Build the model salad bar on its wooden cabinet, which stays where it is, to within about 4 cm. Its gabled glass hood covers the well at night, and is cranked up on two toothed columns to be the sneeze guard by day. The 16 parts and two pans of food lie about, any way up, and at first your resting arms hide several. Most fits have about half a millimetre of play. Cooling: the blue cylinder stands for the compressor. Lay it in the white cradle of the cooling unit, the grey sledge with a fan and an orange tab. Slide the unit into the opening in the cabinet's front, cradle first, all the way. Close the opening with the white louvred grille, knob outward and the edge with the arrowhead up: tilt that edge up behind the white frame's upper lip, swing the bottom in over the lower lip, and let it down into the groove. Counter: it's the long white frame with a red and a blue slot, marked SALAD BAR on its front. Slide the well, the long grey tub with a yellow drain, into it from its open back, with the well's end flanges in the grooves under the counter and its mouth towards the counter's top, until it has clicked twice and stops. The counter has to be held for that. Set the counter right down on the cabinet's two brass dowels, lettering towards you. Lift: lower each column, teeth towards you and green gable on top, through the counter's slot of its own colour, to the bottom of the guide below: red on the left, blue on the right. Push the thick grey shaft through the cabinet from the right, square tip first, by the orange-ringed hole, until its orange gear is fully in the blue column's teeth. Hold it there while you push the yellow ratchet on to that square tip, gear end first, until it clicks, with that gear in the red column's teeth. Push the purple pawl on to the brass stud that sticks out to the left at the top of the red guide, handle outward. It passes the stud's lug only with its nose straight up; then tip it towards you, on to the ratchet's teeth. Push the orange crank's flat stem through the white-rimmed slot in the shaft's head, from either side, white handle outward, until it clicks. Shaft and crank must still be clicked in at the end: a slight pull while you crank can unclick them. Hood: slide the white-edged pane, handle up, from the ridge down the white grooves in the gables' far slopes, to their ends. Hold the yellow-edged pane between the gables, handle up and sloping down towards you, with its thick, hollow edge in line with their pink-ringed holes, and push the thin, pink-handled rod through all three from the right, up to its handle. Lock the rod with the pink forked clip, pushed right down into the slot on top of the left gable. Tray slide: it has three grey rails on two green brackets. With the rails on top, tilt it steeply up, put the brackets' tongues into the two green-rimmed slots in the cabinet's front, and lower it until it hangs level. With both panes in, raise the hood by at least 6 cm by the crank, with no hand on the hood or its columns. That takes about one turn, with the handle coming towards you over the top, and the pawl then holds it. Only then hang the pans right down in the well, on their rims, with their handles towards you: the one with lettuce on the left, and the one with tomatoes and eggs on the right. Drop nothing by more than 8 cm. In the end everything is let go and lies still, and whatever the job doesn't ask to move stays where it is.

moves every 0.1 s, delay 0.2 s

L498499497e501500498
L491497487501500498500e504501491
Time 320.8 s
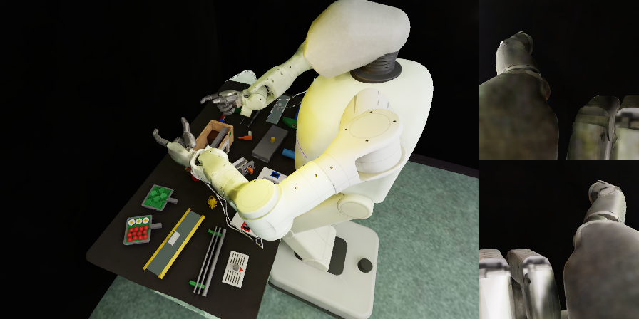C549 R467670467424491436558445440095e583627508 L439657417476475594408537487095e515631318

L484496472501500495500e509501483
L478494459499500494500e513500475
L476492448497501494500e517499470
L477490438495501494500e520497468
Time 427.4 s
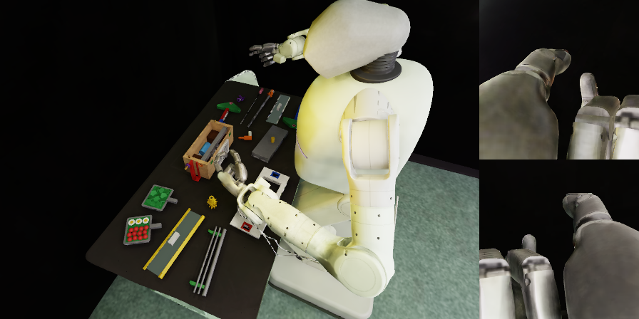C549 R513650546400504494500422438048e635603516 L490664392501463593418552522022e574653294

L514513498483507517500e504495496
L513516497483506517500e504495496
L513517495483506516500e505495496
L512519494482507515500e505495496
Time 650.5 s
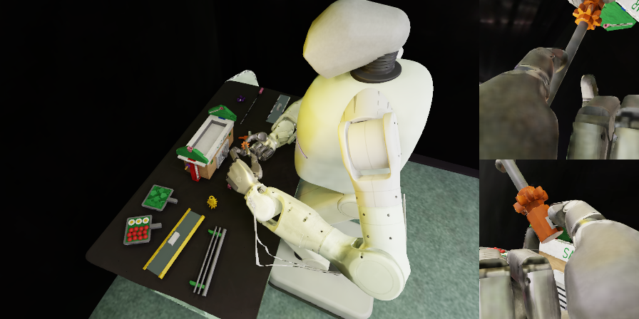C549 R506677416440433457533430563020e601655495 L504666394511522597403479516027e581651293

hold
L489501495496499503500e497501501
L460503479487495510500e490504503
L426501457477488517500e482507505
L405492434471481520500e477507507
L403481418471476517500e476506507
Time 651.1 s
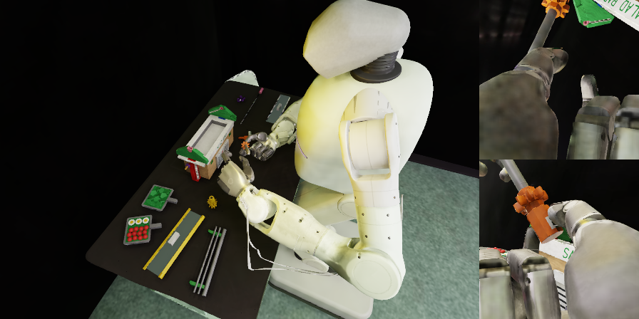C549 R506677416440433457533430563020e601655495 L491667388502536593405471514027e578652294

L420476419478477512500e479505506
L452480444487484507500e486503504
L482491478495493503500e495501502
L497499496
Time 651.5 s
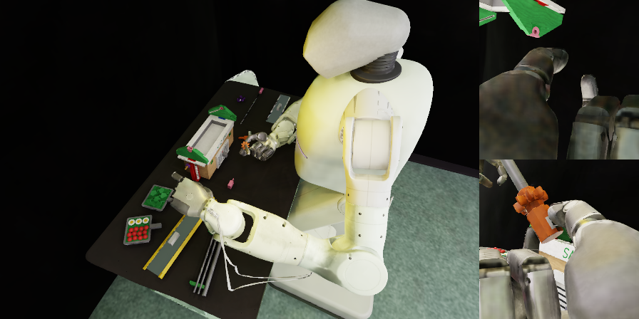C549 R506677416440433457533430563020e601655495 L456660356466564569411454499027e570655296

hold
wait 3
R500503504502499500490e499497504
R500511517508497499490e497487513
R500520538517495499490e496473525
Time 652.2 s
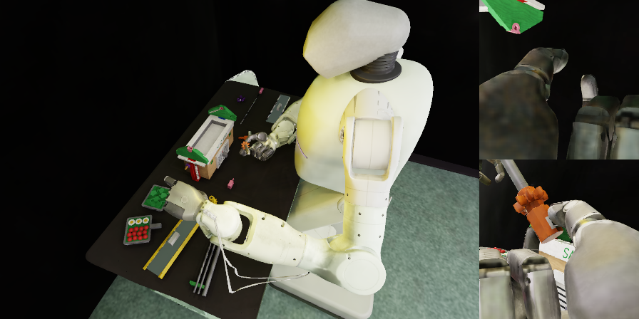C549 R506678416440433456532429563020e601654496 L453658353462565566412452497027e569655297

R500525562524494498490e498460534
R500525587528496496490e503449537
R503519610530499494490e511442535
R509508628530503492490e522440530
